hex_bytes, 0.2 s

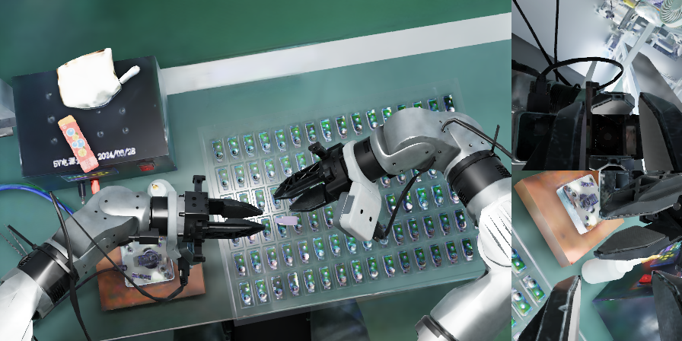R 41 900 101, -79 49 -36, -60 -71 37, 28. L 0 922 80, 99 17 -2, -7 51 85, 19. Camera 1101, 0 99 15, 100 0 0

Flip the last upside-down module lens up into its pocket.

7EE8037EF7887FF86DA6481F81381D7F7885817C2E
